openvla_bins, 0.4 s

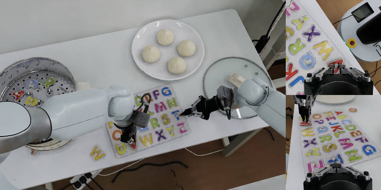R 153 79 1127, -72 30 63, -2 -91 41, 0. L -37 178 1068, 11 54 83, -33 81 -49, 8. Camera 1071, 0 -42 -91

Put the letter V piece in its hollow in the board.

128 128 128 128 128 128 0 128 128 130 128 128 128 0
